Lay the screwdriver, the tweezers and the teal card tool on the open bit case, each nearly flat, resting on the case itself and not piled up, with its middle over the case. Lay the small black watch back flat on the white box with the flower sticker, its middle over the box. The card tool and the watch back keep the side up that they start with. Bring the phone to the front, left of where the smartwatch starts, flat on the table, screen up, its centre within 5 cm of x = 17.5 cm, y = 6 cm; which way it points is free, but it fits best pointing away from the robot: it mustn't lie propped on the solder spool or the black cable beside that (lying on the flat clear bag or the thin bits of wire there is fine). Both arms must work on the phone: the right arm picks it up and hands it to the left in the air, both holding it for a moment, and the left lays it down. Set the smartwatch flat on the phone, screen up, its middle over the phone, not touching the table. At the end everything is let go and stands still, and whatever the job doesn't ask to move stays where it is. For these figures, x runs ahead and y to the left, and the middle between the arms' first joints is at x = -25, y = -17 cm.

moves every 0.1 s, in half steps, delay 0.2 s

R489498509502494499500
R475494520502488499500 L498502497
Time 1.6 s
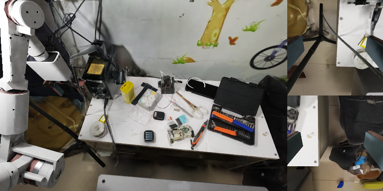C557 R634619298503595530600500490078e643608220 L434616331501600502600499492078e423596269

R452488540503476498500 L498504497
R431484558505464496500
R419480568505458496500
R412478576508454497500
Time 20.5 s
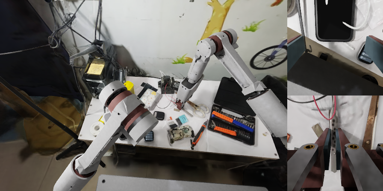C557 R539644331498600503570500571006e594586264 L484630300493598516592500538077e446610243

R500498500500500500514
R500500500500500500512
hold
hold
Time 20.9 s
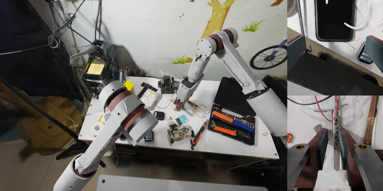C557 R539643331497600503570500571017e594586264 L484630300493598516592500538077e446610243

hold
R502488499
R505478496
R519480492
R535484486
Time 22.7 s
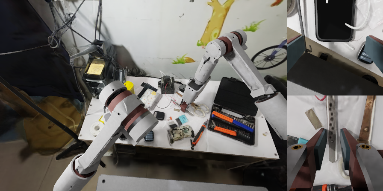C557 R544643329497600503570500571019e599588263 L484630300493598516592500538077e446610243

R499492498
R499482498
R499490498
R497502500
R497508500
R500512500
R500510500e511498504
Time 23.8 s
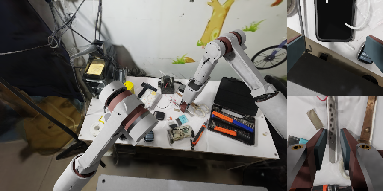C557 R543643329497600503570500572019e600588264 L484630300493598516592500538077e446610243

hold
R500490500
R500478500
R500478500
R500482500
R499490498500502500505
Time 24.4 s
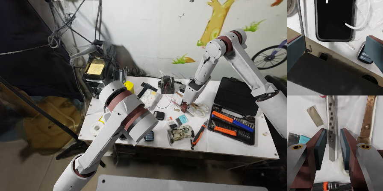C557 R544642328498600502570500571019e600588264 L484630300493598516592500538077e446610243

R497498500500502500505
R497506500
R499512498
R499508498
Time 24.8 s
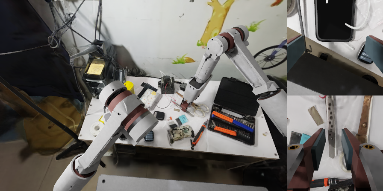C557 R544641328498600502571500571023e600587264 L484630300493598516592500538077e446610243

Re508498504
Re509498505
hold
hold
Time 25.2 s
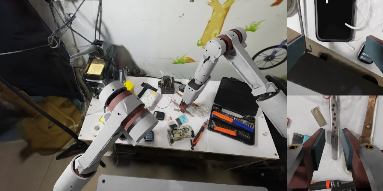C557 R543642328498600502570500571023e600587264 L484630300493598516592500538077e446610243

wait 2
R500506500
R500514500
R500516500
R502514499
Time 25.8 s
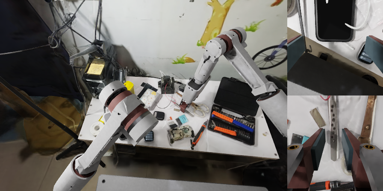C557 R543642329497600503571500571023e601587264 L484630300493598516592500538077e446610243

R502508499
hold
hold
hold
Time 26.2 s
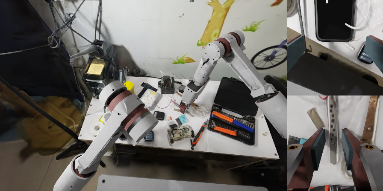C557 R543644328497600502571500571023e601588264 L484630300493598516592500538077e446610243

R500502500500500500486
R501502502500500500485
R500500500500500500490
R498500497
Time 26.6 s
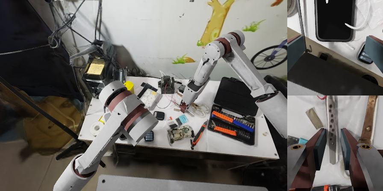C557 R544644329498600503571499570013e601588264 L484630300493598516592500538077e446610243

hold
hold
R503490498500500500495
R505478494
R517462487
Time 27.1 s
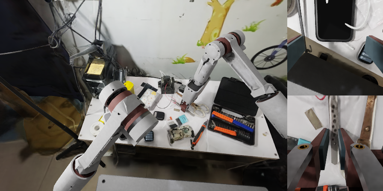C557 R544644329498600503571499571013e601588264 L484630300493598516592500538077e446610243

R530448477
R546460472500526500490
R558478470500552500490
R563488467501562502490
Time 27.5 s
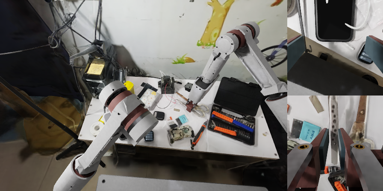C557 R549636324498600502574500568012e604589263 L484630300493598516592500538077e446610243

R569494464501568502490
R570496463500570500490
R569496464500568500490
R567496466500566500490
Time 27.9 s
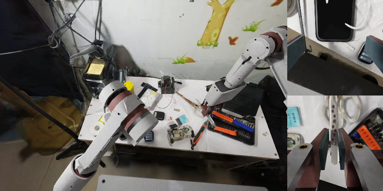C557 R563633317499600503597500525012e609596255 L484630300493598516592500538077e446610243

R569496464500568500490
R560502469500562500490
R553508474500556500490
R532526483500530503490
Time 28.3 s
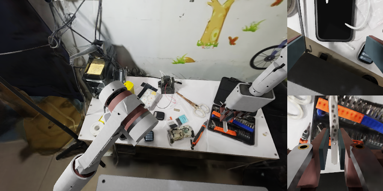C557 R577632310502600503597499474012e611602246 L484630300493598516592500538077e446610243

R514542492500506503490
R505536496
R500524497
R500510500
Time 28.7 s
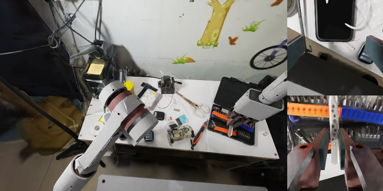C557 R584637307501600503589500455012e613605240 L484630300493598516592500538077e446610243

hold
hold
hold
R500500500500500500514
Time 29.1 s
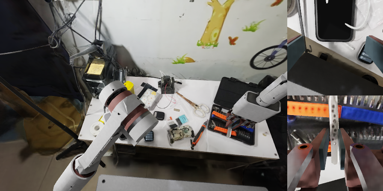C557 R583639307501600503589500455012e613606238 L484630300493598516592500538077e446610243

R500502500500500500513
R500502500500500500511
hold
hold
hold
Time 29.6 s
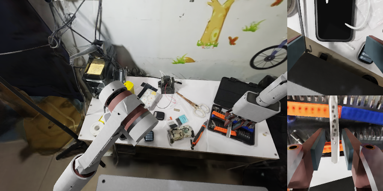C557 R584640307501600503589500455023e613606238 L484630300493598516592500538077e446610243

R499484498
R500468500
R476456508500512500525
R453450511500522500525
R413464519501534502517
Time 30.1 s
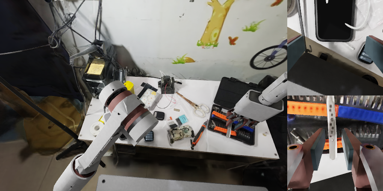C557 R583635307502600502588499452031e609604241 L484630300493598516592500538077e446610243

R388482526500546503500
R377488524497548502500
R376488523497548502500
R383488522498546504500e430458524
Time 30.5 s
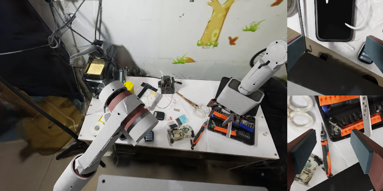C557 R562630311502600501567499426048e593598246 L484630300493598516592500538077e446610243

R389492520498546504500e448458528
R433520514500528500500
R464544505500508500500
R487548500e520510500
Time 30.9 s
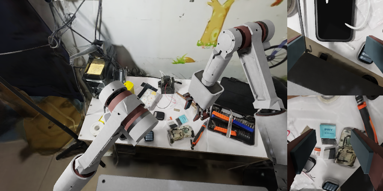C557 R543629316500600501543500410048e581591250 L484630300493598516592500538077e446610243

R496538498e533512507
R507522502
R503506500
hold
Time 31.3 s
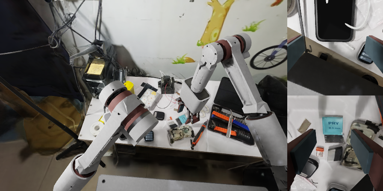C557 R540638316501600499541499409048e582592250 L484630300493598516592500538077e446610243

hold
R500504500500502500460
R500510500500502500460
R500512500500500500463
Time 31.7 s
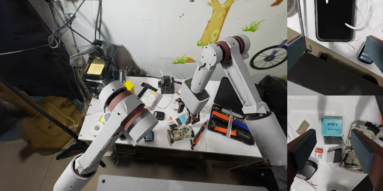C557 R539638316500600500540500408038e583593250 L484630300493598516592500538077e446610243

R500512500500500500482e527502515
R500510500e532502518
R506510505
R502514503
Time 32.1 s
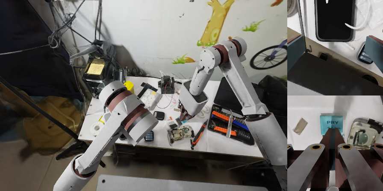C557 R539640316500600500540500408000e585593250 L484630300493598516592500538077e446610243

R500516500
R507510502e524502512
R512504506e532500518
R521500511
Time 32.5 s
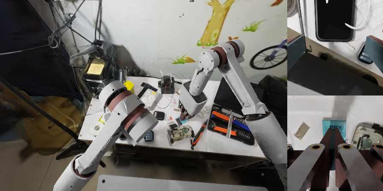C557 R539643316500600500540500408000e587593252 L484630300493598516592500538077e446610243

R519500511
R517500509
R516500508
R509488505500502500540e522494518
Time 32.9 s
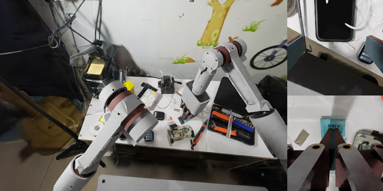C557 R542643318500600500540500408000e592593254 L484630300493598516592500538077e446610243

R504474502500502500540e521488524
R509468508502500499540
R510466510500500500522
R505492506500500500508
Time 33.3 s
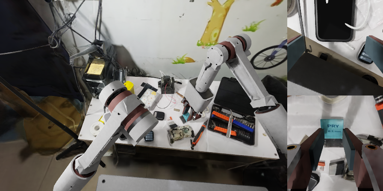C557 R544640319500600500539499408033e595592257 L484630300493598516592500538077e446610243

R500518503
R502518499e513502500
R502506499e512500506
hold
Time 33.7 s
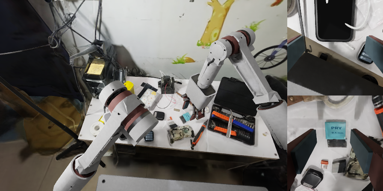C557 R545639320500600500539500408047e596591258 L484630300493598516592500538077e446610243

hold
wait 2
R502514499
R503526498
R503526498
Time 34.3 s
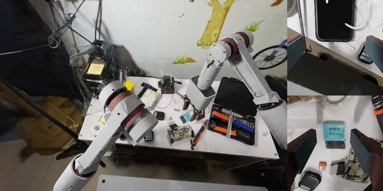C557 R545640320500600500539500408047e597592259 L484630300493598516592500538077e446610243

R502524499
R502514499
R500504497e509500505
Re508498507
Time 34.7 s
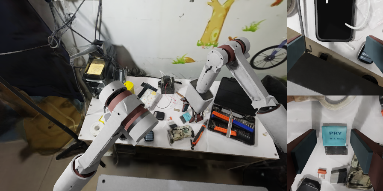C557 R546644320500600500539500408047e598593257 L484630300493598516592500538077e446610243

hold
hold
hold
hold
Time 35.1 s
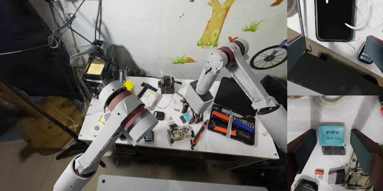C557 R545645319500600500539500408047e599593257 L484630300493598516592500538077e446610243

hold
R501500502500500500476
R501500502500500500476
R500502500500500500483
R500502500500500500489
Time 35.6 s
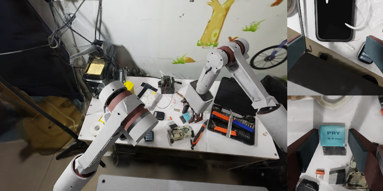C557 R545644320500600500539500408038e599593258 L484630300493598516592500538077e446610243

R500500500500500500489
R500500500500500500489
R500486500
R500472500
R512448499500496500490
R524428494500490500490
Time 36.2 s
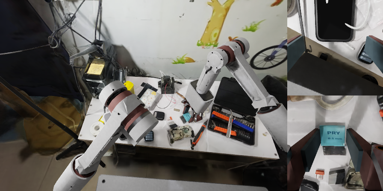C557 R546644319500600500539499408036e600592258 L484630300493598516592500538077e446610243

R566452487501474502490
R604484478501458502490
R624498474502456499490
R625500472502456499490
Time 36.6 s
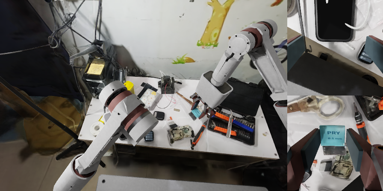C557 R555632317499600500553500415036e607592260 L484630300493598516592500538077e446610243

R625500472502456499490
R625500472500456500490
R616502473499460498490
R610504475500462497490
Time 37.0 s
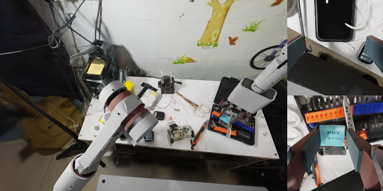C557 R581632311500600500579500439036e630596255 L484630300493598516592500538077e446610243

R567526486502478499490
R532546493500492500490
R509538495
R503526498e495512484
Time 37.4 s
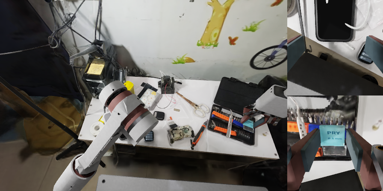C557 R599637306500600500591500459036e647596248 L484630300493598516592500538077e446610243

R502512499e491510489
R499504498
hold
hold
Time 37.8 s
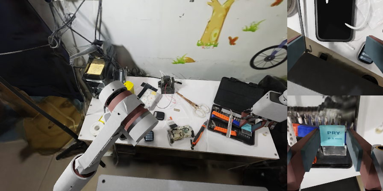C557 R600640306501600500591499459036e648598245 L484630300493598516592500538077e446610243

hold
R498500501500500500514
R500500500500500500513
R500500500500500500511
hold
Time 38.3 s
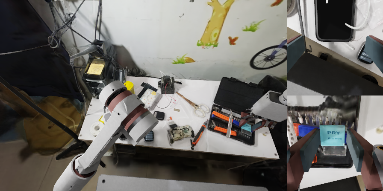C557 R600640306500600500591499459041e648598245 L484630300493598516592500538077e446610243

hold
hold
R500486500
R500470500
R477456500502504499484
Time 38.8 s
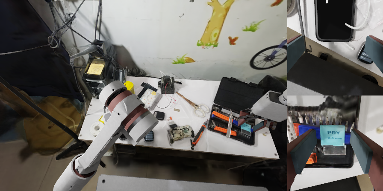C557 R600640306501600499591499459047e647598246 L484630300493598516592500538077e446610243

R456444499504508499484
R419458497508510497489
R392476495509514495500
R380482492509516495500
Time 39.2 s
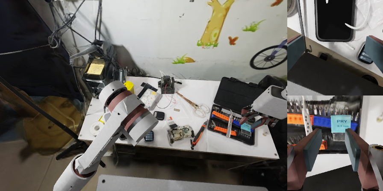C557 R591631306503600502588499453031e639597251 L484630300493598516592500538077e446610243

R377482492509516495500
R381484491509514495500e389500510
R390486492509514495500e391496503
R428518492506508498500
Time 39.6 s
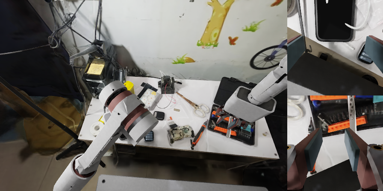C557 R569627304506599508583499444031e622597255 L484630300493598516592500538077e446610243

R461544495
R488546497
R498538497
R502522499
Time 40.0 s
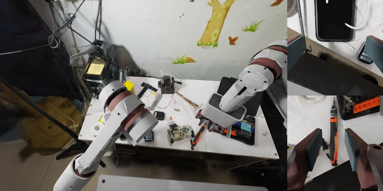C557 R555633303508599512580501440031e610598253 L484630300493598516592500538077e446610243

R502506499
hold
hold
R500508497500502500500
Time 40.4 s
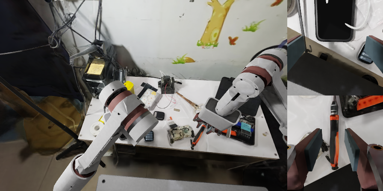C557 R555635303508599511580500440031e610600251 L484630300493598516592500538077e446610243

R502518493
R502526496
R502530499
R502524499
R500518497
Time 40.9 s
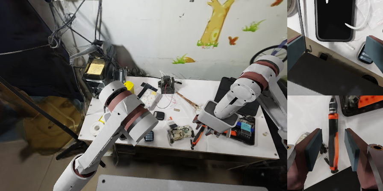C557 R556639303508599511579501439031e611601249 L484630300493598516592500538077e446610243

R502510499500502500475
R500504500500502500475
R500500500500500500484
R500500500500500500491
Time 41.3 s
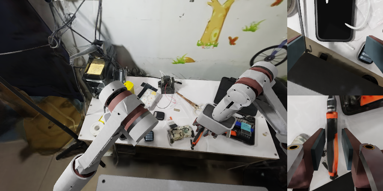C557 R556642302508599511579500439020e612602248 L484630300493598516592500538077e446610243

R500500500500500500491
R500500500500500500491
R500488500
R500474500
R505454504500498500490
R513434510500496500490
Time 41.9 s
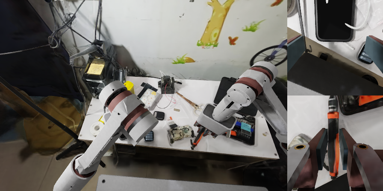C557 R557641302509599511579499438016e612601249 L484630300493598516592500538077e446610243

R549452533500482500490
R580478552500470500490
R590498551502474499490
R576508542502476499490
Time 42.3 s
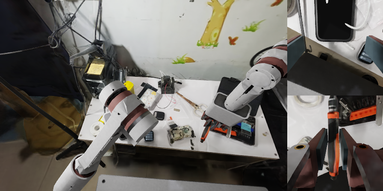C557 R565631308507599511586499450016e617598254 L484630300493598516592500538077e446610243

R547526524500488500490
R519540508
R504534499
R502524499e493512485
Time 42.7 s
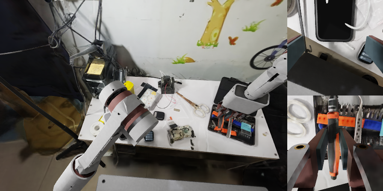C557 R575634314506599513591500459016e629596255 L484630300493598516592500538077e446610243

R502512499e493508491
R499504496
hold
hold
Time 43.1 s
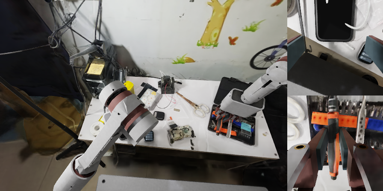C557 R576639314506599513591500458016e629598252 L484630300493598516592500538077e446610243

R500500500500500500514
R500500500500500500512
R500500500500500500510
hold
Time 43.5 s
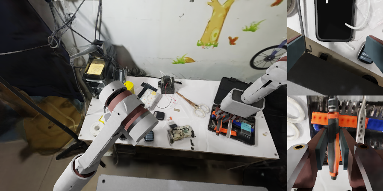C557 R576639314506599513591500458021e629598252 L484630300493598516592500538077e446610243

hold
hold
R499488498 L511500501499508498474
R498474497 L523498500499514498474
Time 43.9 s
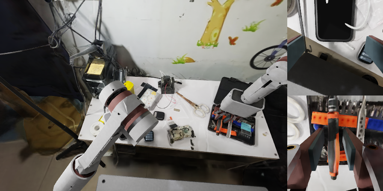C557 R576639314506599513591500458026e628598252 L484630300493598516592500538077e446610243

R505456491500498500540 L550494499499528498481
R513444487500500500540 L574492501497542500500
R545452473502500499540 L574498501497544500500
R571462458503500500523 L570504502497544500500e505484536
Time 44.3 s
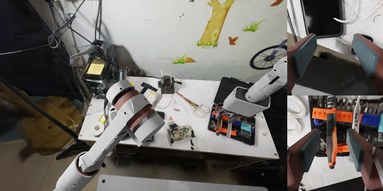C557 R577631311506599512591499459056e630598253 L493629300497599515598500519050e447608246

R586466451501500502510 L538526501497524500500e489496516
R592466449 L514546502
R587468453 L500544497
R580470456e545504467 L499532498
